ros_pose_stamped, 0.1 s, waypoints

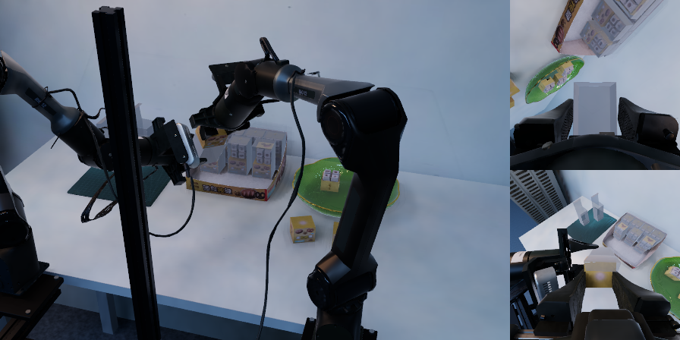R 267 -3 252, 43 51 -75, 70 -71 -8, 39. L 295 50 185, 80 -50 -34, 59 52 62, 47. Camera -732 -358 803, 82 23 -52, 26 -96 0
right_pose: {position: {x: 0.2665, y: -0.0033, z: 0.2524}, orientation: {x: -0.869, y: -0.344, z: -0.313, w: 0.170}}
right_gripper: {position: 0.0390}
left_pose: {position: {x: 0.2949, y: 0.0503, z: 0.1850}, orientation: {x: 0.486, y: 0.659, z: 0.044, w: 0.573}}
left_gripper: {position: 0.0467}

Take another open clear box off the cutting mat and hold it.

right_pose: {position: {x: 0.2816, y: -0.0024, z: 0.2496}, orientation: {x: -0.865, y: -0.346, z: -0.322, w: 0.167}}
right_gripper: {position: 0.0289}
left_pose: {position: {x: 0.2944, y: 0.0500, z: 0.1857}, orientation: {x: 0.483, y: 0.661, z: 0.045, w: 0.573}}
left_gripper: {position: 0.0367}
